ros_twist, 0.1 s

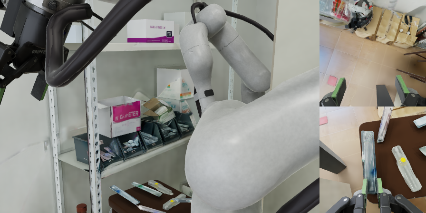R 135 -8 767, 37 54 -75, 80 -59 -3, 21. L 345 531 1168, 47 3 -88, -1 -100 -3, 91. Camera -48 917 1265, 33 -92 -21, -94 -34 0

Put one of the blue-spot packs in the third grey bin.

right_twist: {linear: {x: 0.000, y: 0.000, z: 0.000}, angular: {x: -0.01, y: -0.03, z: 0.03}}
right_gripper: {position: 0.000}
left_twist: {linear: {x: 0.000, y: 0.000, z: 0.000}, angular: {x: 0.00, y: 0.00, z: 0.00}}
left_gripper: {position: 0.091}
